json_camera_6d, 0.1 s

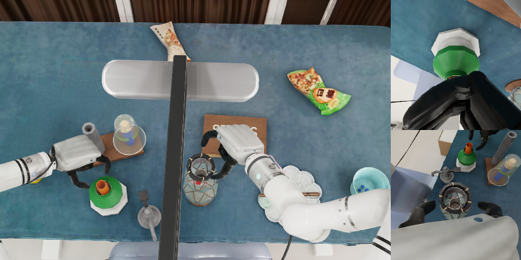R 33 72 1045, -61 48 63, -28 -88 39, 75, tips -1 85 134, -11 150 147, -18 70 92, -34 75 80, -51 77 69. L -252 123 1144, 32 71 63, 77 -58 27, 50, tips 0 91 126, 16 135 147, 20 69 88, 37 74 78, 53 77 69. Camera 1209, 0 -42 -91
{"right": {"position": [0.033, 0.072, 1.045], "rotation": [-0.739, -0.066, -0.670, -0.277, -0.877, 0.392], "gripper": 0.075, "thumb": [-0.001, 0.085, 0.134], "index": [-0.011, 0.150, 0.147], "middle": [-0.018, 0.070, 0.092], "ring": [-0.034, 0.075, 0.080], "little": [-0.051, 0.077, 0.069]}, "left": {"position": [-0.252, 0.123, 1.144], "rotation": [-0.555, -0.399, 0.730, 0.769, -0.581, 0.267], "gripper": 0.050, "thumb": [0.000, 0.091, 0.126], "index": [0.016, 0.135, 0.147], "middle": [0.020, 0.069, 0.088], "ring": [0.037, 0.074, 0.078], "little": [0.053, 0.077, 0.069]}}

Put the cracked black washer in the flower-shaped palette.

{"right": {"position": [0.024, 0.079, 1.053], "rotation": [-0.738, -0.092, -0.668, -0.251, -0.882, 0.400], "gripper": 0.082, "thumb": [-0.001, 0.085, 0.134], "index": [-0.011, 0.150, 0.147], "middle": [-0.018, 0.070, 0.092], "ring": [-0.034, 0.075, 0.080], "little": [-0.051, 0.077, 0.069]}, "left": {"position": [-0.252, 0.123, 1.144], "rotation": [-0.555, -0.398, 0.730, 0.768, -0.582, 0.267], "gripper": 0.057, "thumb": [0.000, 0.091, 0.126], "index": [0.016, 0.135, 0.147], "middle": [0.020, 0.069, 0.088], "ring": [0.037, 0.074, 0.078], "little": [0.053, 0.077, 0.069]}}
